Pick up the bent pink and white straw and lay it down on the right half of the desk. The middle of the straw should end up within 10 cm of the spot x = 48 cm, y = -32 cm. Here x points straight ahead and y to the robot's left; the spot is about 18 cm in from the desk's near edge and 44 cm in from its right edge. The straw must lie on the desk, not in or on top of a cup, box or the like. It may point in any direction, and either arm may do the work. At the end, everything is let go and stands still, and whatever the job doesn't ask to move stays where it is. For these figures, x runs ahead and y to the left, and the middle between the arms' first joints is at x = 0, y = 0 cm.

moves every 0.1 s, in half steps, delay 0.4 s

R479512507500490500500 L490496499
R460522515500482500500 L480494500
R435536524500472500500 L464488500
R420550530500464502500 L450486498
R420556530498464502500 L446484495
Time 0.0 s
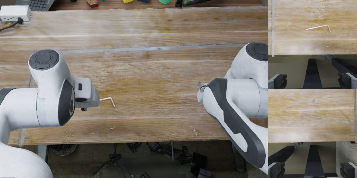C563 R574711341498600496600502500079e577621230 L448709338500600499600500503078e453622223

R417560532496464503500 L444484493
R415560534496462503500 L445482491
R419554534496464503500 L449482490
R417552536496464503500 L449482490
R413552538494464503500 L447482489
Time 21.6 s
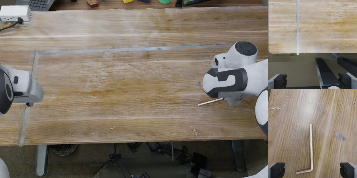C563 R589759380500600500476500597079e587626298 L409697336501600499600499504078e452621227

hold
hold
hold
hold
hold
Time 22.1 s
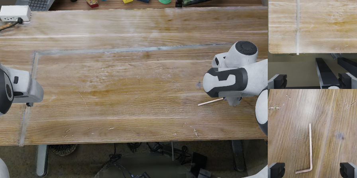C563 R590759381500600500476500597079e587626298 L409697336501600499600499504078e452621227

hold
hold
hold
hold
hold
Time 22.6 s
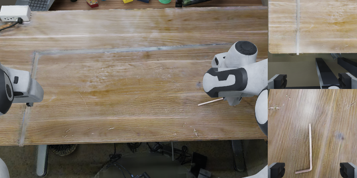C563 R589759381500600500476500597079e587626299 L409697336501600499600499504078e452621227

hold
hold
hold
hold
hold
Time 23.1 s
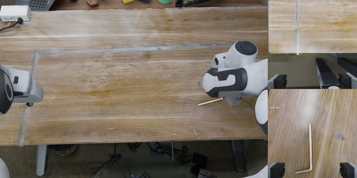C563 R589759381500600500476500597079e587626299 L409697336501600499600499504078e452621227

done
